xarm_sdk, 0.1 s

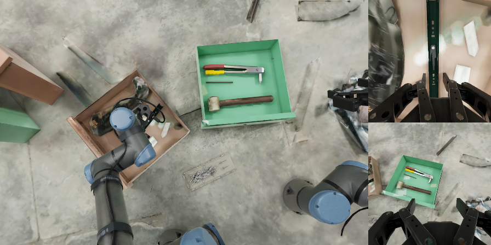R 372 -363 433, 51 0 -86, 0 -100 1, 87. L 523 269 38, -2 4 -100, -85 -53 0, 40. Camera 360 113 1027, 13 -5 -99, -36 -93 0
right.set_servo_cartesian([372.1, -363.0, 432.9, 179.6, -30.4, 0.5])
right.set_gripper_position(845)
left.set_servo_cartesian([522.8, 269.0, 38.3, -180.0, 2.4, -58.2])
left.set_gripper_position(386)

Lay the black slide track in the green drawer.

left.set_servo_cartesian([522.8, 269.1, 27.0, -180.0, 2.3, -58.1])
left.set_gripper_position(387)
